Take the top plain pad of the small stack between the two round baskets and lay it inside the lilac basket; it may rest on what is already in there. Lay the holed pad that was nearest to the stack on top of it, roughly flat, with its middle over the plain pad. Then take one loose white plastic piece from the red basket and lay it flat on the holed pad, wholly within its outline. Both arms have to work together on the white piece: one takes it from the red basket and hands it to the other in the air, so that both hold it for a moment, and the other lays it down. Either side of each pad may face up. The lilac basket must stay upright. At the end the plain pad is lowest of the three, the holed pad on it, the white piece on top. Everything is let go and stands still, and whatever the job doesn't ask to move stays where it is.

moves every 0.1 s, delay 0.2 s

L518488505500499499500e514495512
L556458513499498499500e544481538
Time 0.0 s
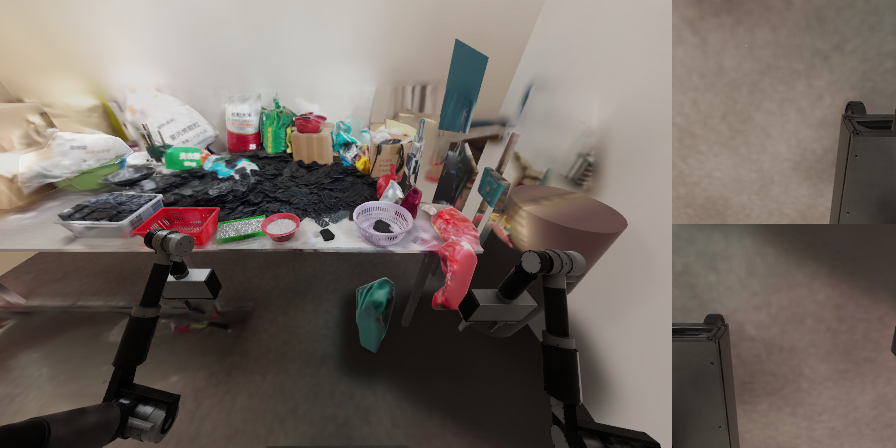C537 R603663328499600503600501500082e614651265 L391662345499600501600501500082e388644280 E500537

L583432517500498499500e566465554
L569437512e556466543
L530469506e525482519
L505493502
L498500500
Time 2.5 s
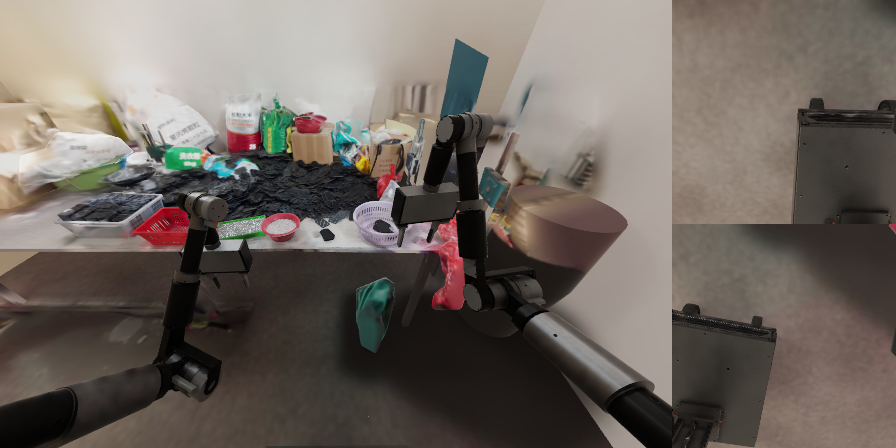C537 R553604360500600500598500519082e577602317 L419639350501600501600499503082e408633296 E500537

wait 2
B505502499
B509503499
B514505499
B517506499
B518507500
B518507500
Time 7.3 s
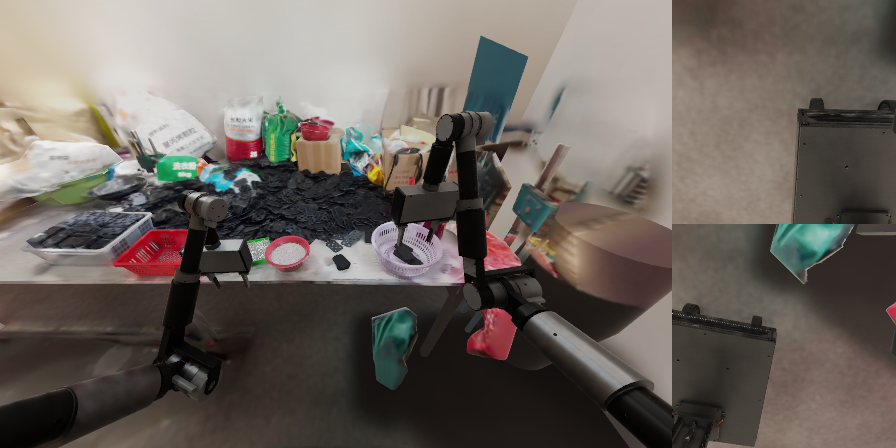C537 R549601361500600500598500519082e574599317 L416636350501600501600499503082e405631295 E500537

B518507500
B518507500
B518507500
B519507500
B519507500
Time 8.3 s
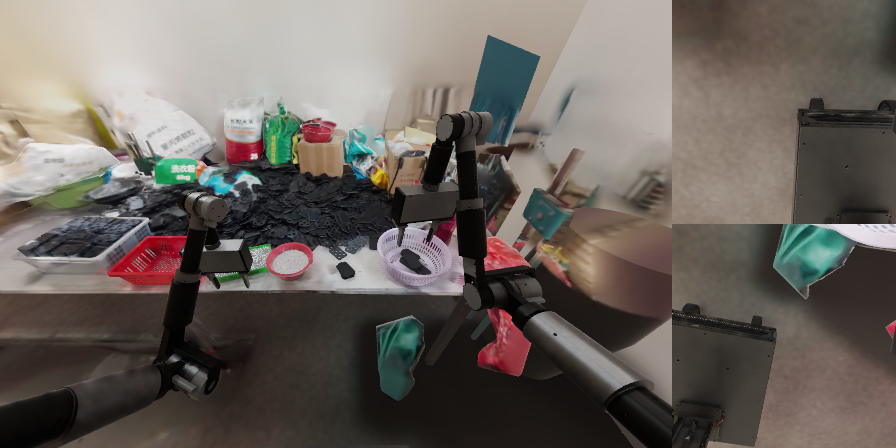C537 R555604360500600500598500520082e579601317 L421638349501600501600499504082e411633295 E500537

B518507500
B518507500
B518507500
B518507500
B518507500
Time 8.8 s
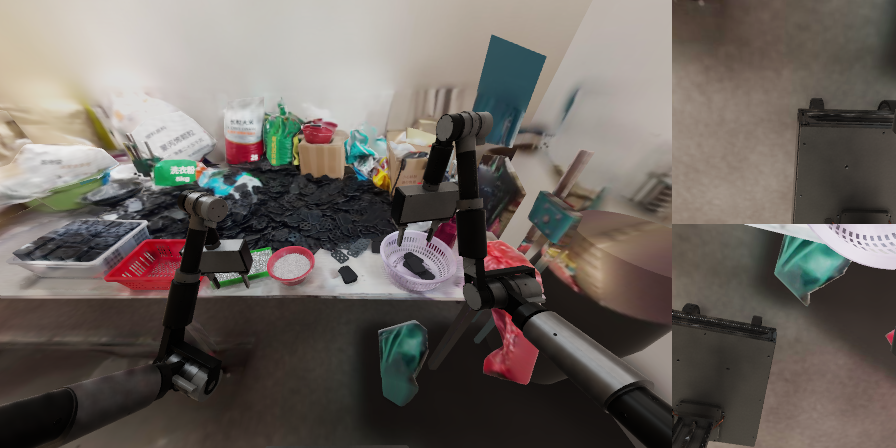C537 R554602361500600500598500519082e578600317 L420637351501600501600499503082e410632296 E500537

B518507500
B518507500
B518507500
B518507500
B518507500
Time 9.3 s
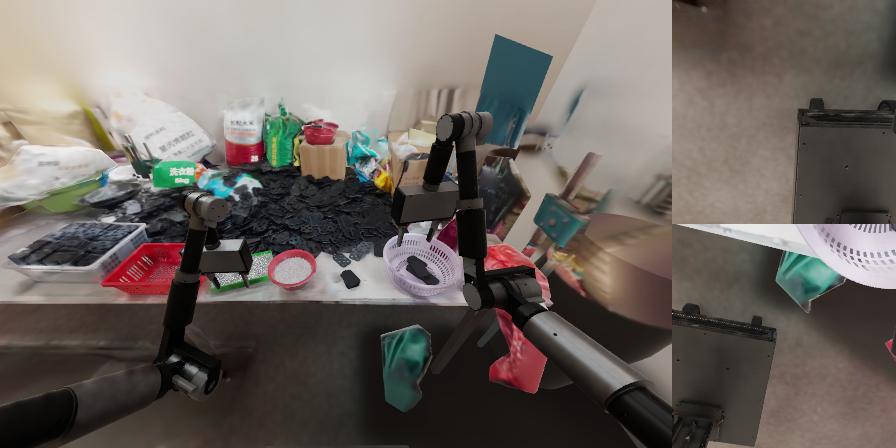C538 R554603363500600500598500519082e578601320 L420638352501600501600499504082e410633297 E500537

B518507500
B518507500
B518507500
B518507500
B519508500
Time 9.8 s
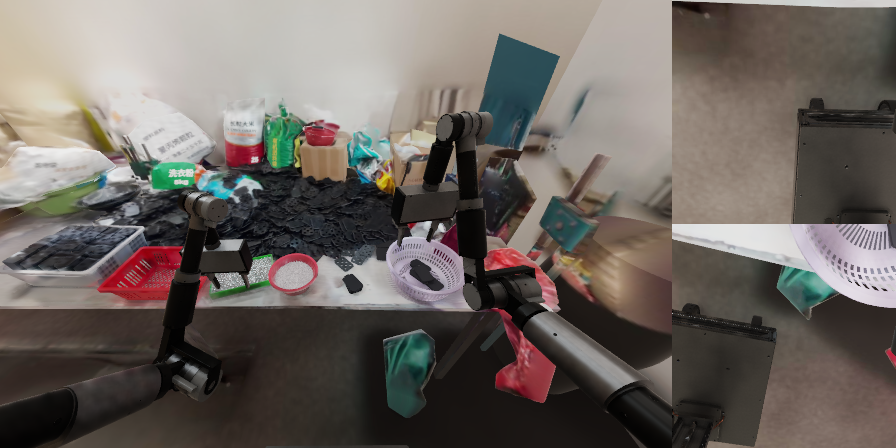C538 R554603363500600500598500519082e578601319 L420638352501600501600499503082e410633298 E500537

B519508500
B519508500
B518507500
B518507500
B518507500
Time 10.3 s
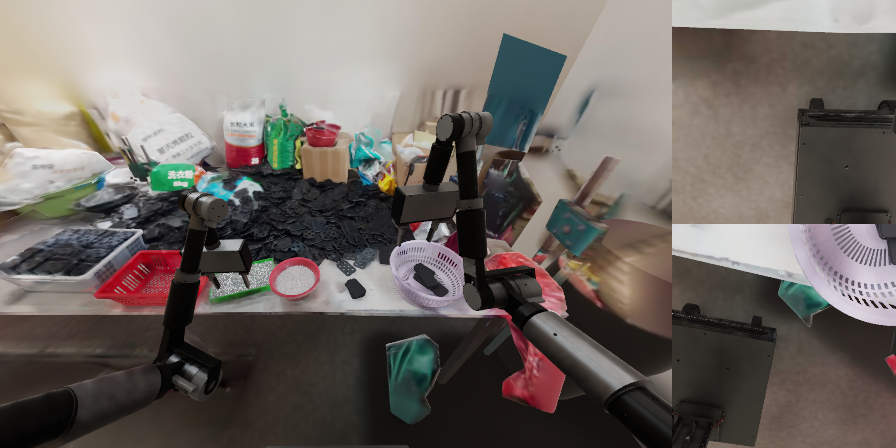C537 R554602365500600500598500519082e578599322 L421636355501600501600499503082e410631301 E500537

B518507500
B518507500
B518507500
B518507500
B518507500
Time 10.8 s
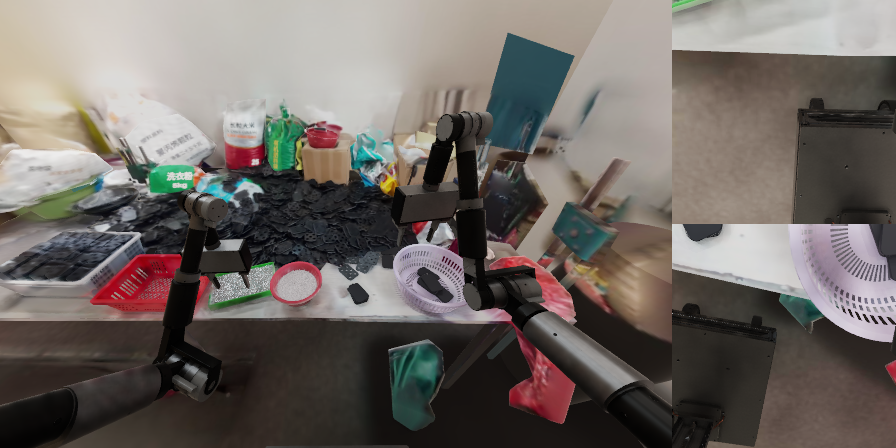C537 R553601364500600500598500519082e577599321 L419636353501600501600499503082e409630299 E500537

B518507500
B518507500
B518507500
B518507500
B518507500
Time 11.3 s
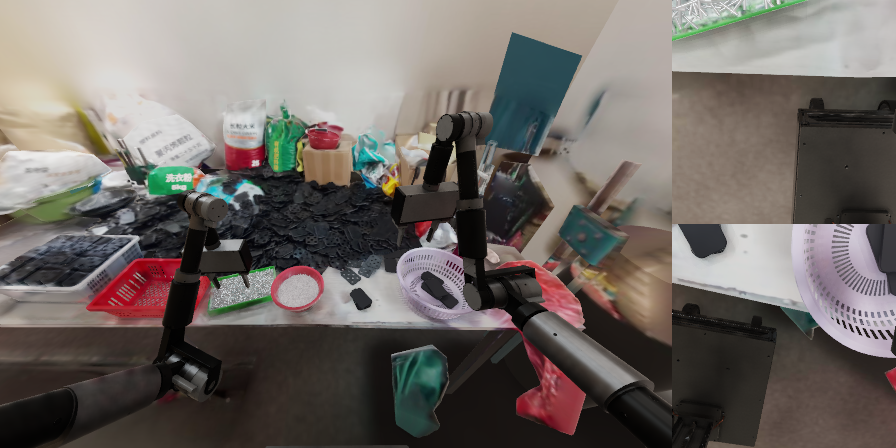C537 R557603366500600500598500518082e580601322 L423638356501600501600499502082e412632302 E500537

B518507500
B518507500
B518507500
B518507500
B518507500
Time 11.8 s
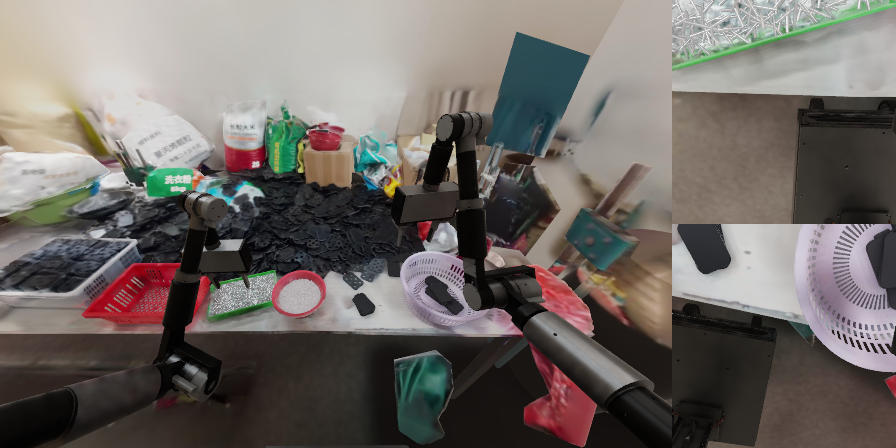C537 R549602366500600500598500519082e573600322 L415637356501600501600499503082e404632302 E500537

B518507500
B514506500
B509504500
B505502500
hold
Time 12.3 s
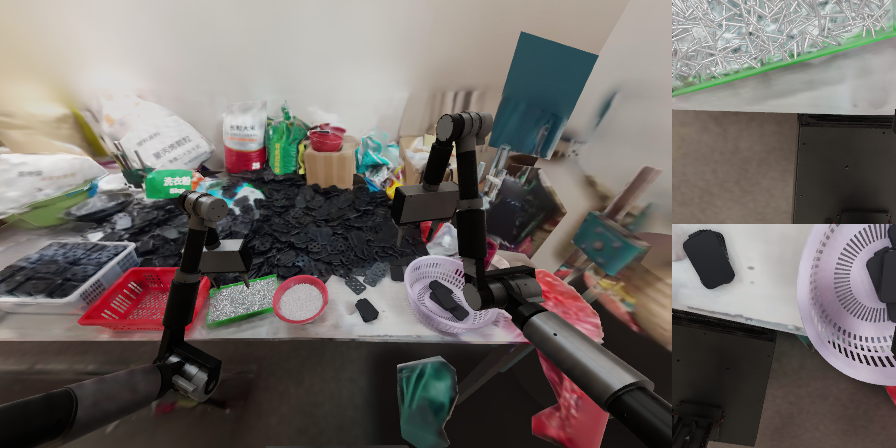C537 R555600361500600500598500520082e579598317 L421635349501600501600499504082e411629294 E500537

hold
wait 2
R497510502500498499500e499506497
R489536506500494499500e498521489
R478568507500490498500e496540478
R469594501499486498500e494552466
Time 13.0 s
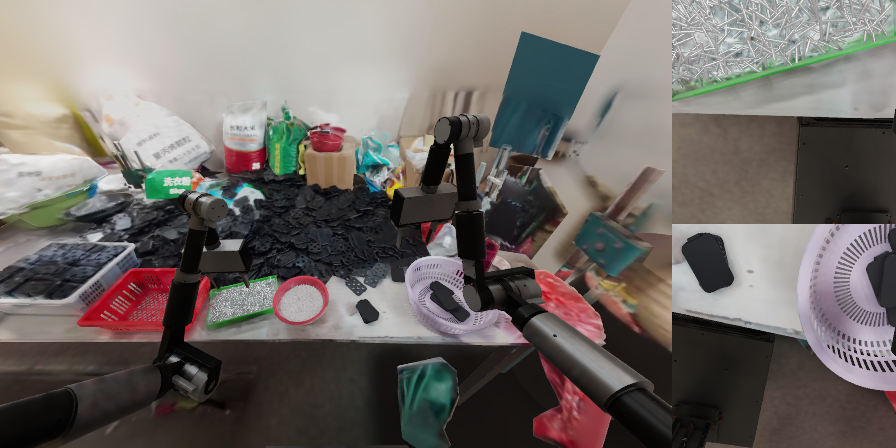C537 R554604366501600500598499521082e578601320 L421635355501600501600499503082e410629301 E500537

R462608491499483499500e493557457
R459611480498482500500e493556452
R461600471498484500500e493547452
R467579470498487501500e495536459
R479549478498491501500e497521474
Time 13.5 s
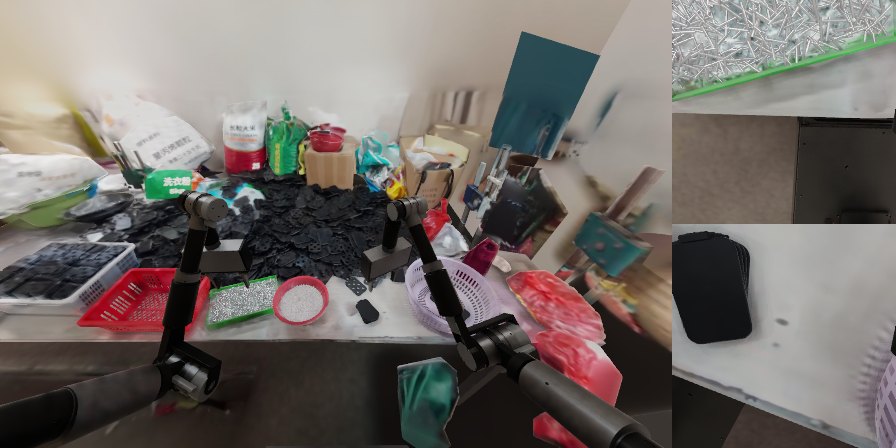C537 R536654364502600501588498547082e576625303 L421635355501600501600499503082e410629301 E500537

R492519490499497501500e499508489
R498503498
hold
hold
hold
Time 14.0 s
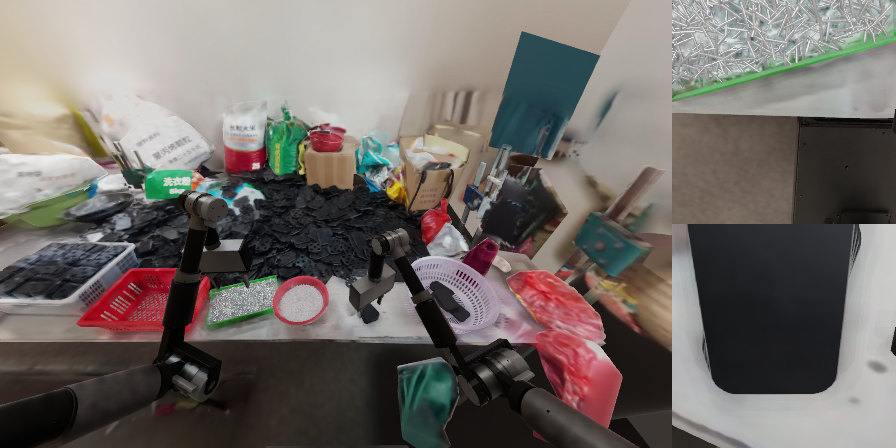C537 R529671357501600499583500556082e575634292 L421635355501600501600499503082e410629301 E500537

R499502500500500500485 L500500500500500500460
R499503501500500500485 L500500500500500500460
R499502501500499500494 L500500500500500500460
R499502501 L500500500500500500468
R499502501 L500500500500500500486e491500501
R499501501e506499505 Le489500501
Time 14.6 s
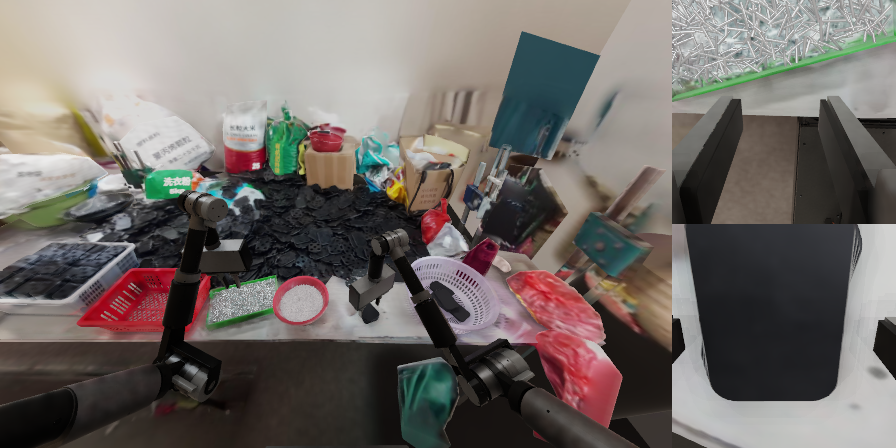C537 R528672357501600499583500556069e575634292 L421635355501600501600499503023e410629301 E500537

R499501501e507498505
R500502502
R499502501
R499502501
R499502501
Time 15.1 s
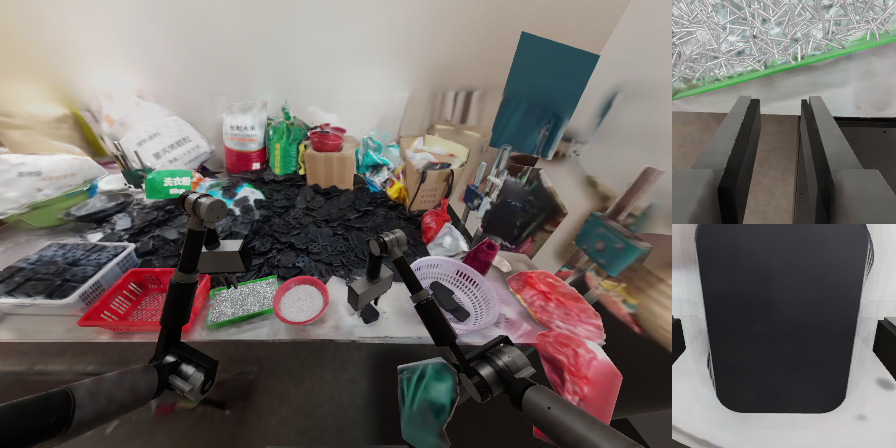C537 R527673358500600499582500557069e576633293 L421635355500600500600500503014e408629301 E500537

R499502500 Le490500501
R499501501e506498505 Le489499501
Re506498505
hold
hold
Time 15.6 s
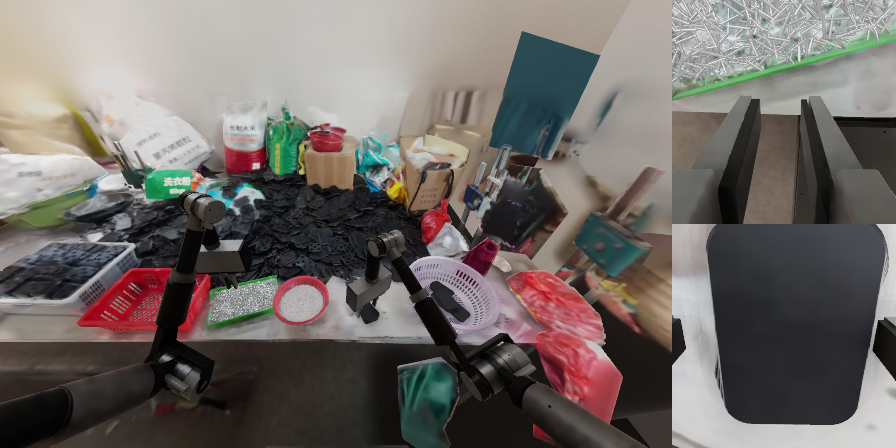C537 R526673358500600499582501557069e577633294 L421635354500600500600500503014e406629301 E500537

hold
hold
hold
hold
hold
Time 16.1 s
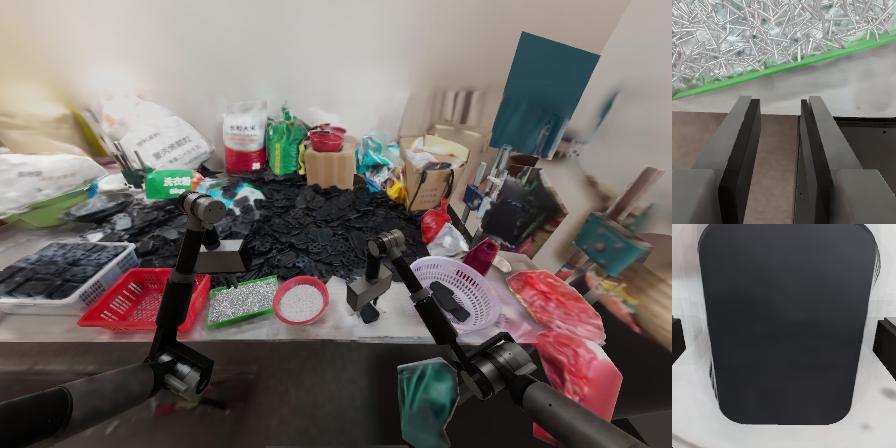C537 R527673358500600499582500557069e577633294 L421635355500600500600500503014e405629301 E500537

R500501500500499500495
R500500500500499500495
R500500500500500500494
R500500500500500500494
R500500500500500500494
R500500500500500500494
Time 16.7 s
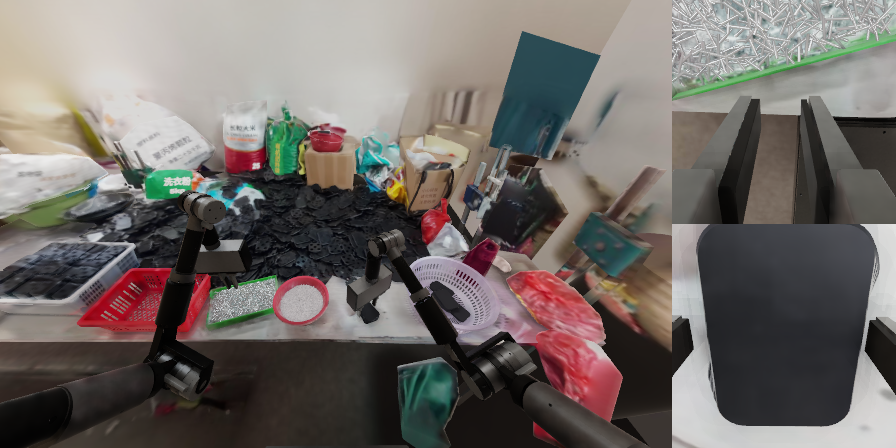C537 R527673358500600500582500557062e577633294 L421635355500600500600500503014e405629301 E500537

R500500500500500500494
R500500500500500500494
R500500500500500500494
R500500500500500500494
R500500500500500500495
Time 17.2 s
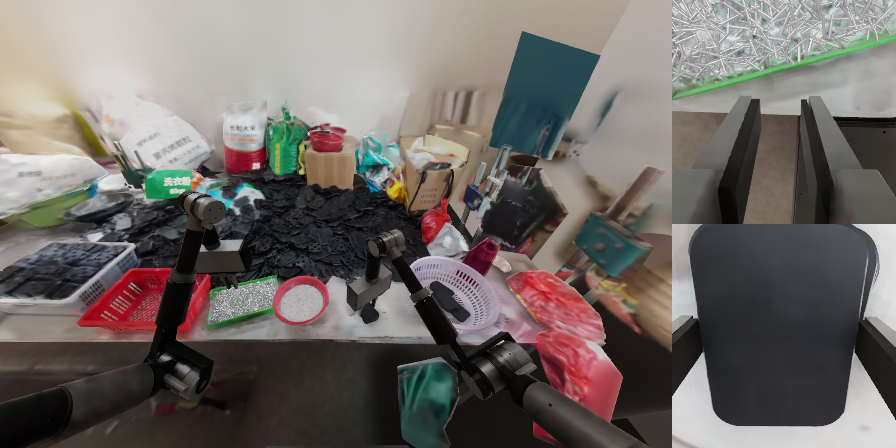C537 R527673358500600500582500557054e577633294 L421635355500600500600500503014e405629301 E500537

R500500500500500500507
R500494500
R500489500
R500490500
R500495500
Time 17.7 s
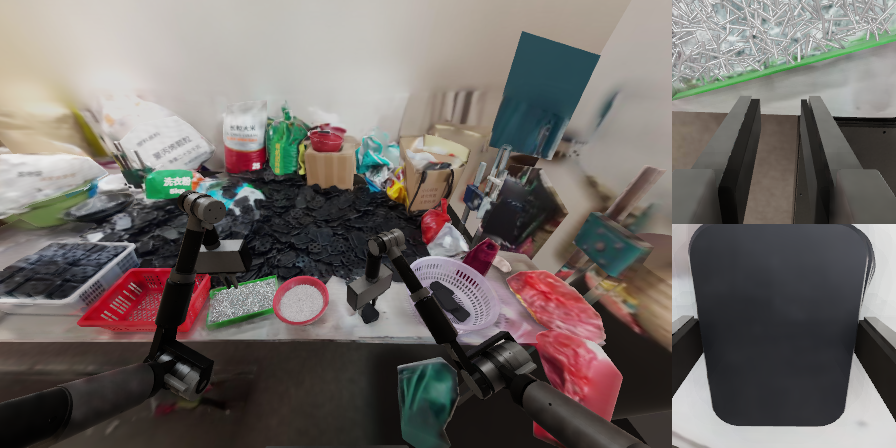C537 R527672358501600500582500557054e577633295 L421635355500600500600500503014e405629301 E500537

hold
hold
hold
R507491503500501500500e503497505
R527465510499504499500e511489517
R549435516499507499500e521477530
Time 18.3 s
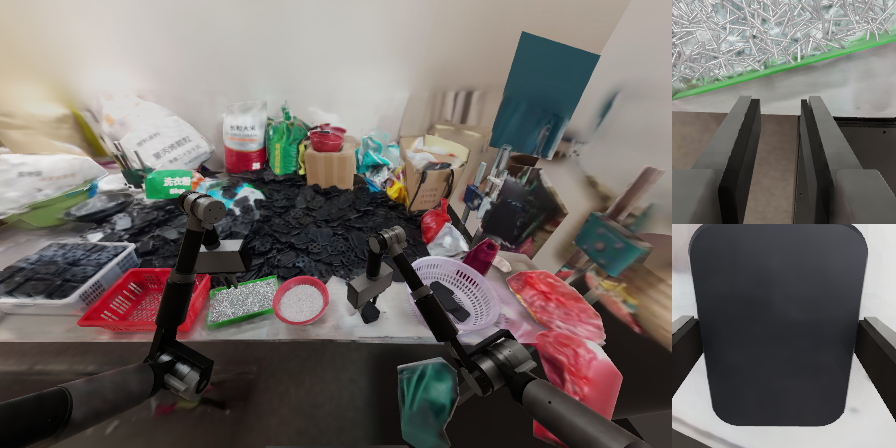C537 R527670358501600499582500557054e578631297 L421635355500600500600500503014e405629301 E500537

R561415516500509501500e528470536
R563411510501509501500e529466535
R554423503501507501500e525468529
R534450499501504501500e517478518
R514480500e507491507
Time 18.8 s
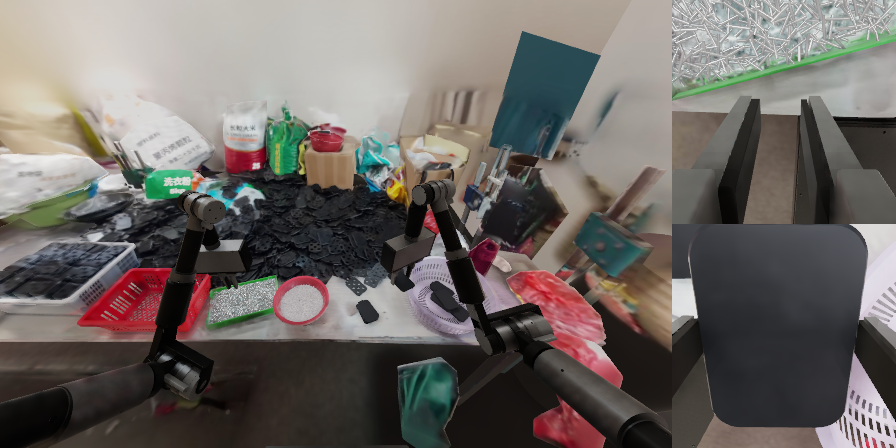C537 R554633362500600497589501546054e588620310 L421635355500600500600500503014e405629301 E500537

R503496501
hold
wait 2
R509513504500502501500e508507495
R535547514500506502500e528525481
R567583517500510501500e550541464
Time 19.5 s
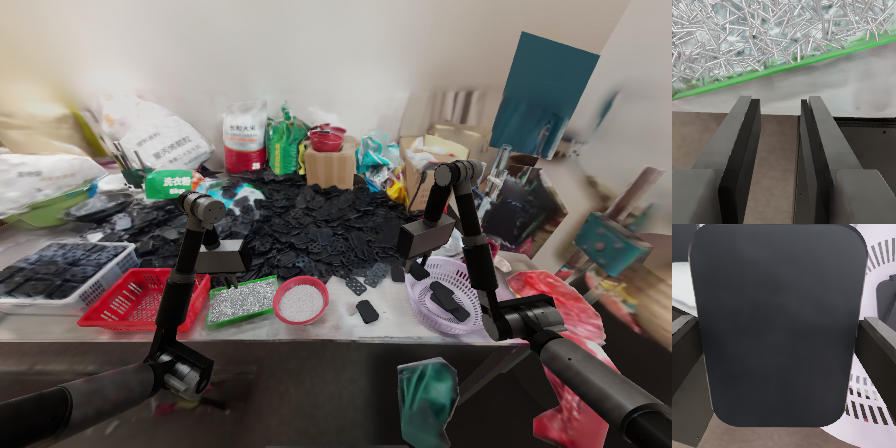C537 R560625363499600498590502543054e594617312 L421635355500600500600500503014e405629301 E500537

R590600510499512499500e560545450
R592592498499511497500e556537449
R566561492500508497500e539523462
R528525494500503498500e516509484
R506505498
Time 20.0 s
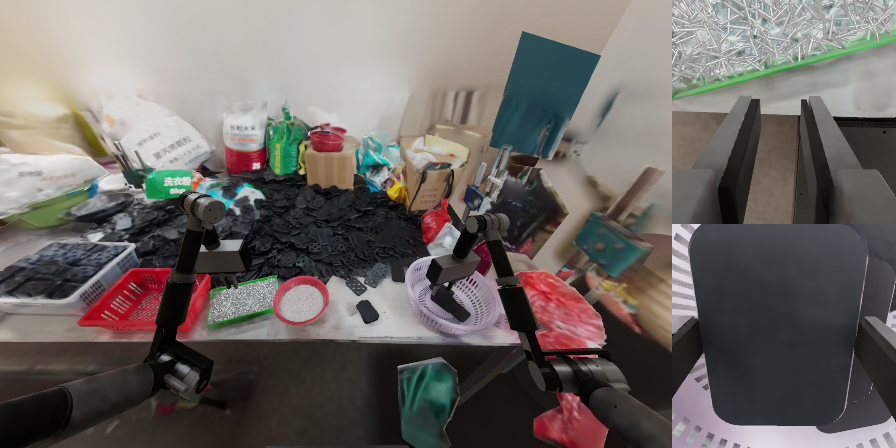C537 R596665368500600500596500527054e615633295 L421635355500600500600500503014e405629301 E500537

hold
hold
hold
R500499500500500500514
R500499500500500500511
hold
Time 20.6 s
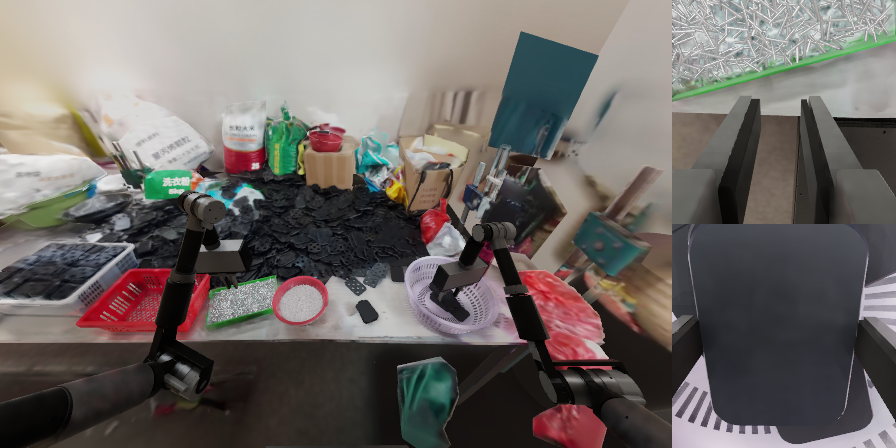C537 R600669367501600500597499526059e619635291 L421635355500600500600500503014e405629301 E500537

hold
R500495500
R500491500
R500487501500500500460
R500486501500500500460
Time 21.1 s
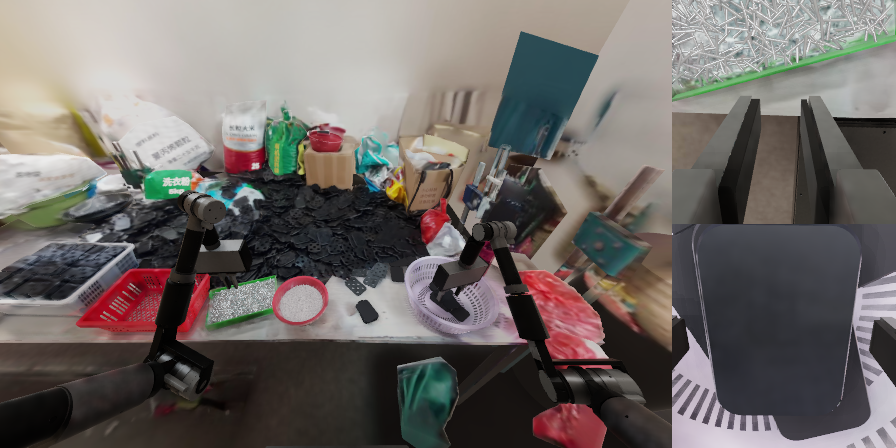C537 R600667367501600500596499526066e619634292 L421635355500600500600500503014e405629301 E500537

R500485501500500500471
R500485500500500500482
R500486501500500500493
R500487501
R500492501
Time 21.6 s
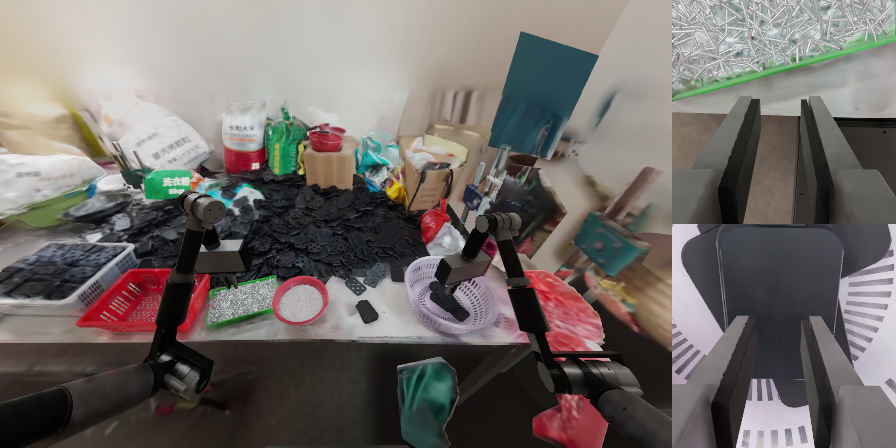C537 R600660367501600499596499527015e619632295 L421635355500600500600500503014e405629301 E500537

R500498500
R500500500
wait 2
R478492507500497502500e486495510
R428473520499490504500e455480532
R391455525499484505500e431466545
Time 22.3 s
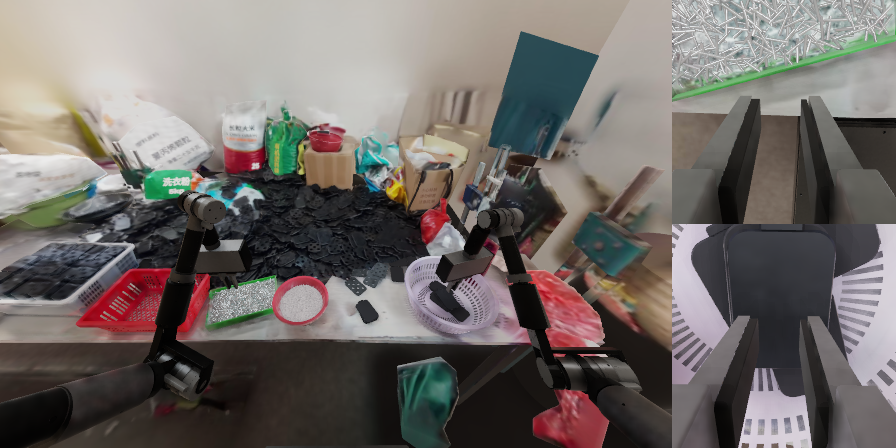C537 R599657368500600499596500527014e617630298 L421635355500600500600500503014e405629301 E500537

R408457517500485503500e441468535
R458478506501493501500e473484515
R491495501
hold
hold
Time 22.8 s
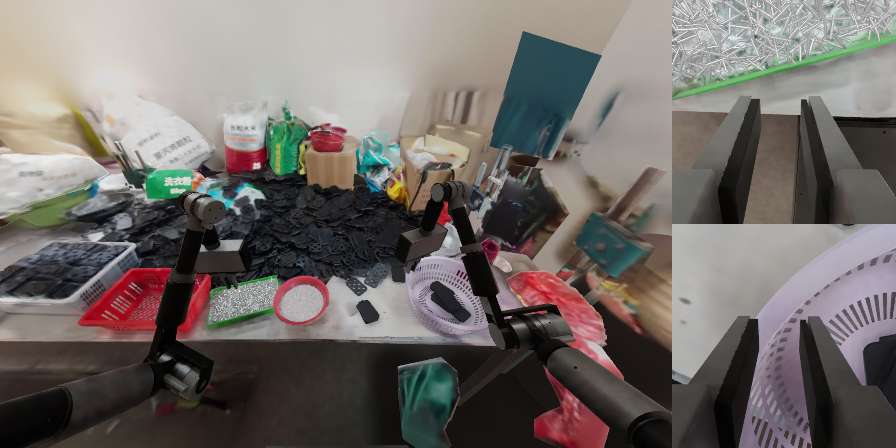C537 R564642375495600498589505545014e595619311 L421635355500600500600500503014e405629301 E500537

hold
R490502504500498500500e494497502
R464507514500494501500e477490507
R434513521500490500500e458481511
R416516520500486498500e446474511
R415516514501485497500e444472507
R428514507502487496500e452475503
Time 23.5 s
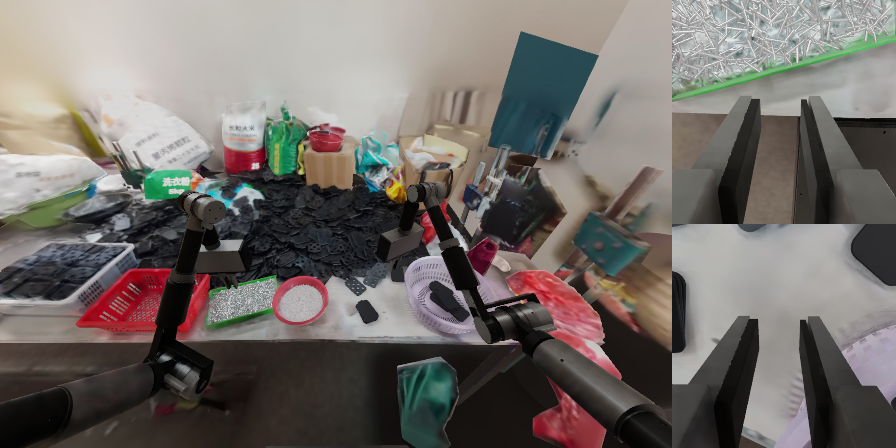C537 R545647382496600498584505553014e585614314 L421635355500600500600500503014e405629301 E500537

R455509501502492497500e469484500
R482503499501497499500e488493500
R497500500
hold
hold
